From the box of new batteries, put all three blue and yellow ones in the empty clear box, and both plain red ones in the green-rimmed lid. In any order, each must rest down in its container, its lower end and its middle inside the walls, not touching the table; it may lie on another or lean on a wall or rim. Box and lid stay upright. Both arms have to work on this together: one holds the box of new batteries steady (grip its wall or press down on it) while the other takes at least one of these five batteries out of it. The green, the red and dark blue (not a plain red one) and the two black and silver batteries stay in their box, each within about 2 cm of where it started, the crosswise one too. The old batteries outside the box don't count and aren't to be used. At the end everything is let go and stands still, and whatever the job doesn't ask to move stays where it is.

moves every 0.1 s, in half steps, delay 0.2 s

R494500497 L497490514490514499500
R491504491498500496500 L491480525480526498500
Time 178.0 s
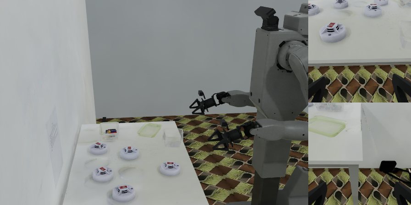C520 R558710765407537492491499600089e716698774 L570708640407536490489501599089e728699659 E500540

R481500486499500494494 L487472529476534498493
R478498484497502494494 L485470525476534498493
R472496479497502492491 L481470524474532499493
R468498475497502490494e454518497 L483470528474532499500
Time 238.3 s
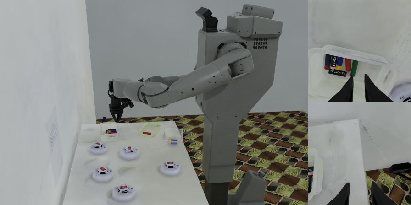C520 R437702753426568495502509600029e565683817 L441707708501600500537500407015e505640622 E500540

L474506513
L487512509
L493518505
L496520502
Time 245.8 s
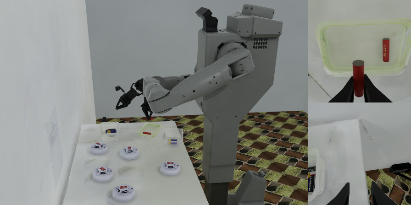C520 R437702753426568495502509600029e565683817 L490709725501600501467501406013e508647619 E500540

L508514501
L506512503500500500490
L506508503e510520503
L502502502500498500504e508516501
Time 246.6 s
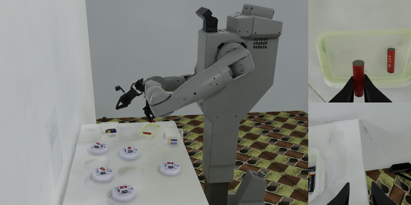C520 R437702753426568495502509600029e565683817 L493714725502600500467501406013e510651619 E500540

L496496500
L498498500500500500490
hold
L500500500500500500504
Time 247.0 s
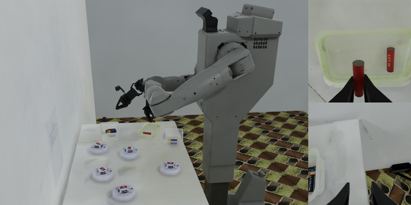C520 R437702753426568495502509600029e565683817 L493713725501600500467501406013e510651619 E500540

hold
L500524502500502500490
L500542502
L502538504500502500504
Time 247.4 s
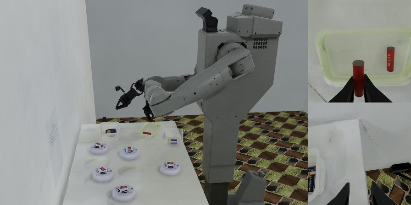C520 R437702753426568495502509600029e565683817 L492713726500600501467501406013e511651619 E500540

L512538501e519536506
L506532505500502498490e519538506
L508532505
L506528501500502498504
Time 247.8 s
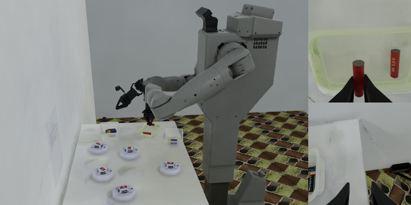C520 R437702753426568495502509600029e565683817 L492720726500600501466500406013e512654620 E500540

L504520502
L504514500500500500490
L502514500e516524504
L504518502500500498504e518528504
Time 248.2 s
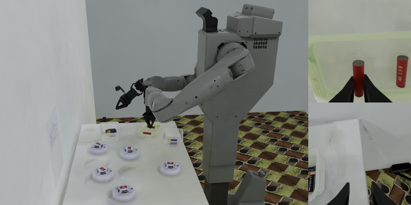C520 R437702753426568495502509600029e565683817 L492724726500600500466500406013e515659621 E500540

L508524503
L508518501
L504506502500502500514
L504504502502502500512
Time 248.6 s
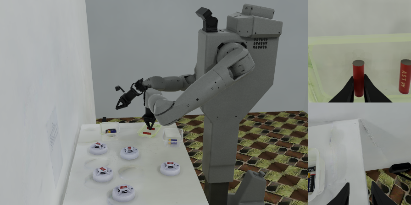C520 R437702753426568495502509600029e565683817 L492727726501600500466500406013e516661621 E500540

L502502502502502500508
hold
hold
hold
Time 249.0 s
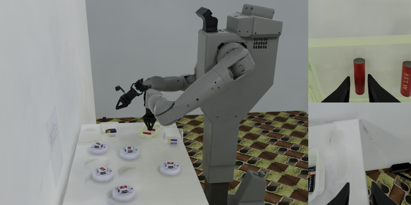C520 R437702753426568495502509600029e565683817 L492727726501600500466500406024e517662621 E500540

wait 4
L500474500
L500448500
L494412501500498500500
L482388498
L456416493500488504500
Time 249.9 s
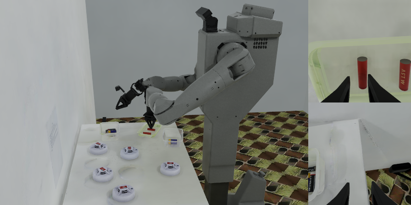C520 R437702753426568495502509600029e565683817 L494719727502600500465501406024e515658621 E500540

L435452487500482504500e469440493
L428478480498478502500e473444493
L426488478498480500500
L417486483500480502500
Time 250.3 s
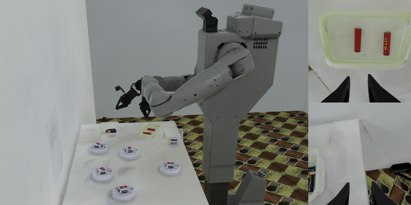C520 R437702753426568495502509600029e565683817 L486707726501600501472501404024e510651620 E500540

L421496484500480500500
L451500491500486500500e487476505
L452502493500486500500e487474507
L441496492500484500500
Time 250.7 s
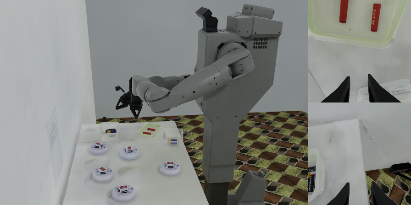C520 R437702753426568495502509600029e565683817 L470705722501600501486501401024e507645620 E500540

L423492490500480502500
L445494490500486502500
L449498491500486500494
L442498494500484500494
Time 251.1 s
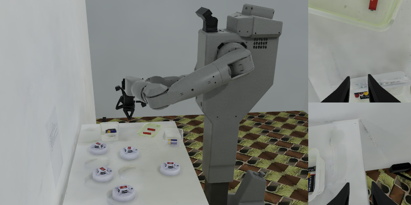C520 R437702753426568495502509600029e565683817 L457706719500600500498500400024e505642623 E500540

L429500491500482500500
L450498493500488500500
L452506493500492500500
L452514495500494500500
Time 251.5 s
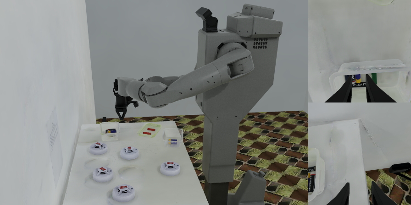C520 R437702753426568495502509600029e565683817 L446706716500600500509500400018e504641627 E500540

L452516495500492500500
L462514496500494500500
L474508499
L488514501
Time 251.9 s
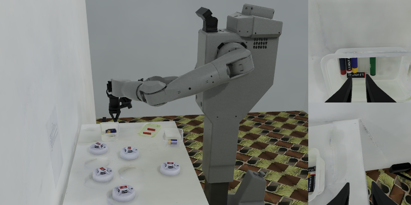C520 R437702753426568495502509600029e565683817 L438709715501600500512500401018e503641630 E500540

L494518501
L498520502
L500520502
L500518500
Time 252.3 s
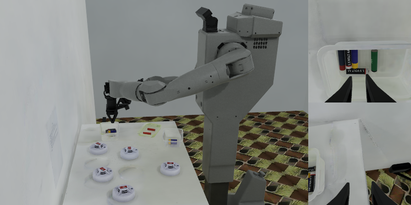C520 R437702753426568495502509600029e565683817 L435710715500600501513501401018e503641632 E500540

L500518500
L500518502
L500514500
L502508502
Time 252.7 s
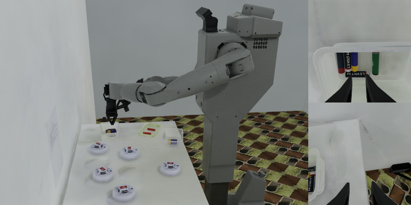C520 R437702753426568495502509600029e565683817 L434714715500600501513501401018e504643633 E500540

hold
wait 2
L500514502
L502526504
L503534506
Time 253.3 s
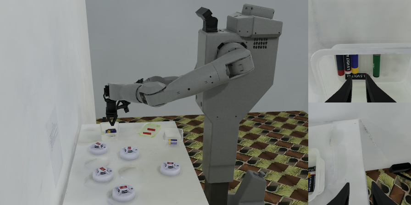C520 R437702753426568495502509600029e565683817 L434715716500600501513501401018e504644634 E500540

L505536509
L503532506
L502528504
L502522500e509522511
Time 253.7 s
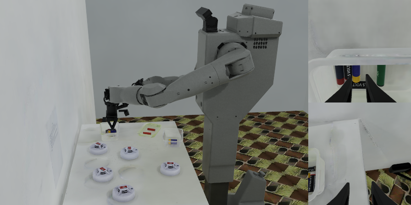C520 R437702753426568495502509600029e565683817 L435721717500600501513501401018e505646636 E500540

L502520500e509522509
L506520501
L502514500
L500506496
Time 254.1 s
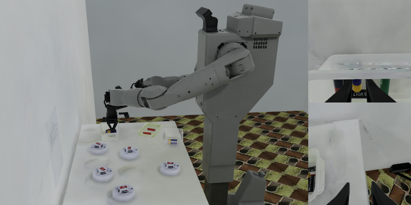C520 R437702753426568495502509600029e565683817 L435725717500600501513501401018e506649638 E500540

L503506492
L503508488
L503508488
L503510492
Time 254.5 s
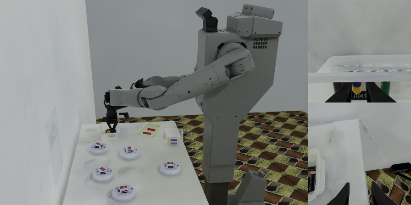C520 R437702753426568495502509600029e565683817 L434725717500600501513501401018e506649638 E500540

L502508498
L500508502
L500508502
L500506500
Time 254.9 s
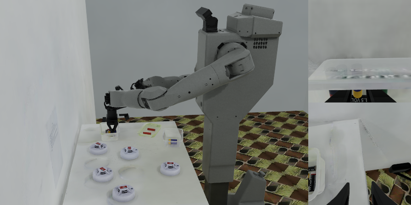C520 R437702753426568495502509600029e565683817 L435727716500600501513501401018e506650638 E500540

L502504502
hold
hold
hold
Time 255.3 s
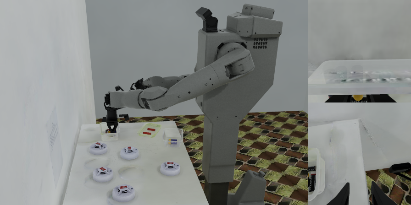C520 R437702753426568495502509600029e565683817 L435728716500600501513501401018e507650638 E500540

hold
L500500498500500500490
L500500498500500500490
L500502498500500500495
L500500500500500500495
L502500500500500500495
L498482496
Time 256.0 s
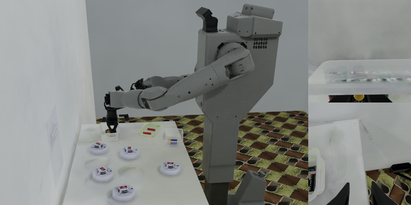C520 R437702753426568495502509600029e565683817 L435728716500600501513501401013e507650638 E500540

L495464491
L495428493
L491394493
L521394492
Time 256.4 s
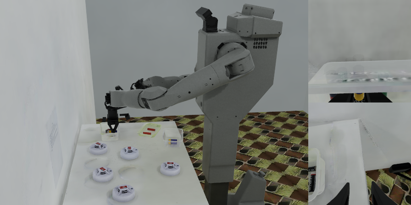C520 R437702753426568495502509600029e565683817 L437724715502600500512499401013e506648635 E500540

L554414485
L575460478500502500490
L575498472498504498490
L573508473500504498504
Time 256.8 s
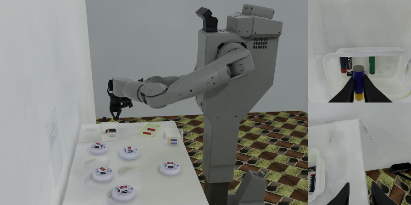C520 R437702753426568495502509600029e565683817 L445705715500600501511501401013e505643625 E500540

L548504483e506488460
L548498485500502500500e504482462
L550490481498502502490
L566484487502506502490
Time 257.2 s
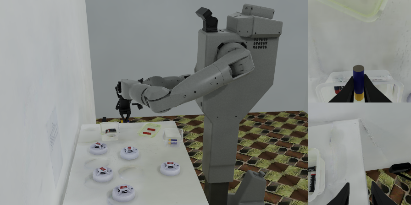C520 R437702753426568495502509600029e565683817 L456708711502600501509500400013e508644616 E500540

L542494486500502502504
L542498482500502500500
L556502480498502500500
L578500482500506500490
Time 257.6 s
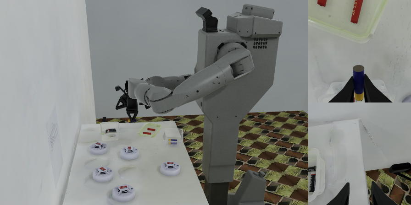C520 R437702753426568495502509600029e565683817 L467706708500600501506501400013e510643609 E500540

L552502485
L546500485500502500504
L554498482498502500500
L572496481500506500500
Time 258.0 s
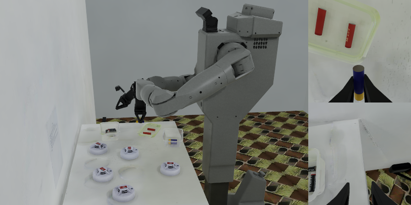C520 R437702753426568495502509600029e565683817 L478707706501600501503501400013e513644603 E500540

L548500487500504500490
L548502485
L556500484500502500504
L574496484500506500500
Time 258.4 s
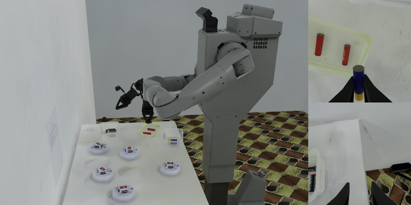C520 R437702753426568495502509600029e565683817 L490707703501600501500501400013e516645598 E500540

L550500485
L548502487500502500490
L556500484500504500490
L572498481500506500504
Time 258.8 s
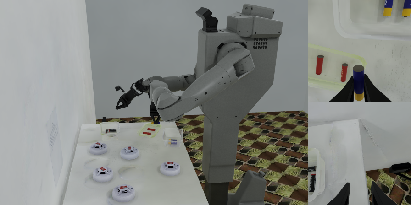C520 R437702753426568495502509600029e565683817 L501706701501600501497501400013e519646594 E500540

L550500485
L548502487
L550502485500500500490
L554502485
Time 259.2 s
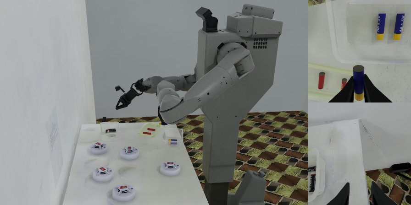C520 R437702753426568495502509600029e565683817 L513707699501600501494501400013e522647591 E500540

L548504487498502498504e521520488
L531502491e517520494
L521510496
L512516497500500502490
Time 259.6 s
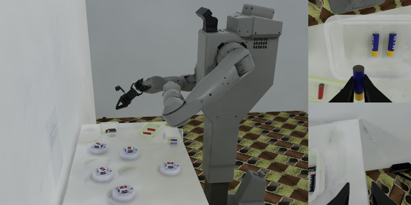C520 R437702753426568495502509600029e565683817 L522707696501600500492500400013e525649588 E500540

L508516497
L510514497500498500504
L510512497
L506510497e519520496
